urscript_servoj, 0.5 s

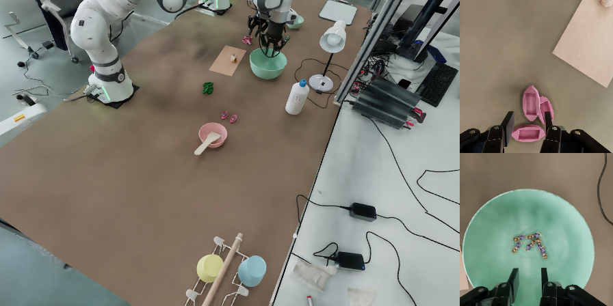R joints 34 52 14 -61 -12 112 -43, 571 -6 141, 0 0 -100, 100 2 0, 31. L joints -17 16 -13 -138 -21 144 41, 373 256 57, -24 -19 -95, -75 -58 31, 40. Camera 861 -1142 883, -21 53 -82, 89 45 6
servoj([0.5996, 0.9139, 0.2397, -1.0593, -0.2067, 1.9488, -0.7521]) # right
rq_move(166) # right
servoj([-0.2983, 0.2711, -0.2356, -2.4146, -0.3737, 2.5182, 0.7139]) # left
rq_move(139) # left

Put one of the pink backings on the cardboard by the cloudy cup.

servoj([0.5464, 0.9139, 0.2638, -1.1617, -0.1947, 2.0960, -0.8998]) # right
rq_move(165) # right
servoj([-0.2805, 0.3358, -0.2412, -2.3892, -0.4787, 2.5291, 0.8035]) # left
rq_move(162) # left
